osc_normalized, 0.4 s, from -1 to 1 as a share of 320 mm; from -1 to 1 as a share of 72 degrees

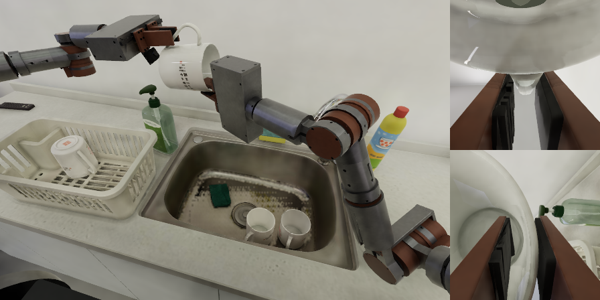R 568 171 319, 59 80 -10, 3 -15 -99, 14. L 573 246 415, -10 -99 9, 99 -9 8, 12. Base. Head 15 42. Camera 148 22 536, 71 19 -68, 25 -97 0

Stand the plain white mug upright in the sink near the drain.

[0.010, -0.006, -0.002, -0.001, -0.002, -0.008, 1.00, -0.011, -0.005, 0.003, -0.004, 0.000, -0.007, 0.07, 0.000, 0.000, 0.000, 0.000, 0.000]
